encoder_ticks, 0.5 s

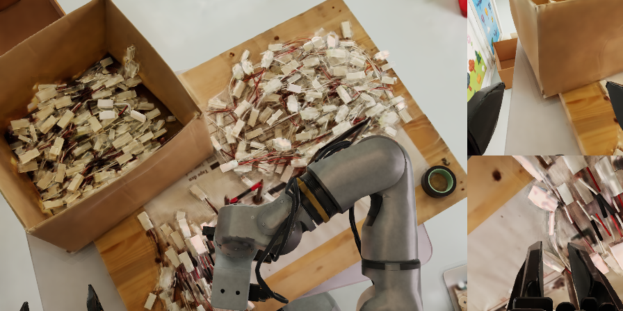R joints -103 -48 80 -36 27 39 71, 181 -26 54, -6 4 -100, 59 80 0, 21. L joints 31 60 72 -51 -104 55 11, 231 216 147, 92 -23 -32, -24 -97 1, 82. Camera 107 19 873, 25 -14 -96, -48 -87 0
879,1497,2959,1643,2354,2489,2860,21,2398,2734,2865,1467,859,2679,2169,82

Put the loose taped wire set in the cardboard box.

892,1500,2962,1643,2353,2487,2855,21,2398,2734,2865,1467,859,2679,2169,82
